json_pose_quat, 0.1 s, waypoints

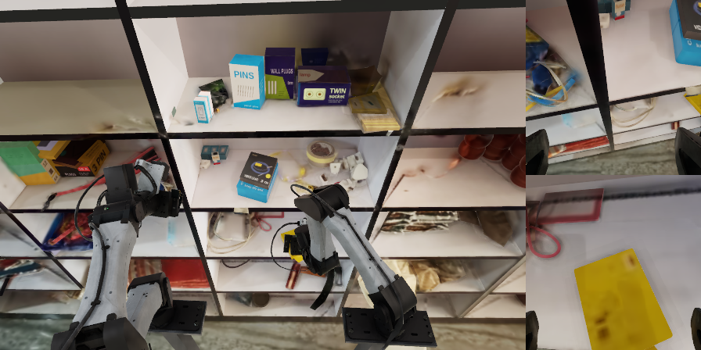R 369 -88 104, 76 19 -62, 12 -98 -16, 97. L 247 295 489, 77 -11 -62, -14 -99 0, 80. Camera -264 -12 1108, 69 6 -72, 6 -100 -3
{"right": {"position": [0.369, -0.088, 0.104], "rotation": [0.096, -0.900, -0.020, -0.425], "gripper": 0.097}, "left": {"position": [0.247, 0.295, 0.489], "rotation": [0.030, 0.899, -0.063, 0.433], "gripper": 0.080}}

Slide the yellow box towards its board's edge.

{"right": {"position": [0.403, -0.077, 0.086], "rotation": [0.168, -0.900, -0.033, -0.402], "gripper": 0.098}, "left": {"position": [0.247, 0.295, 0.488], "rotation": [0.027, 0.898, -0.059, 0.435]}}
